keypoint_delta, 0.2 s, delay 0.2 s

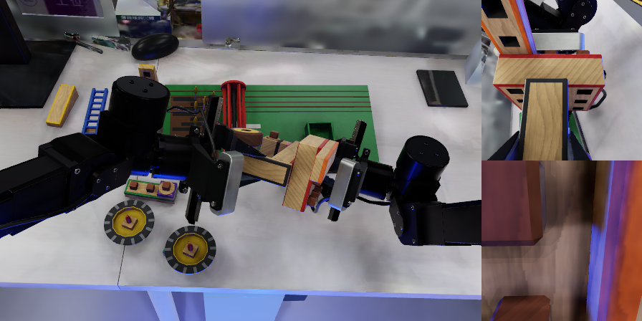R 128 569 404, -94 4 33, 19 -75 64, 31. L 41 484 329, 92 35 15, -18 75 -64, 31. Camera 701, 4 82 57, 100 -4 0

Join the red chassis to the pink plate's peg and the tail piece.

R500499501507477520495524480 L498501499506477519495523479
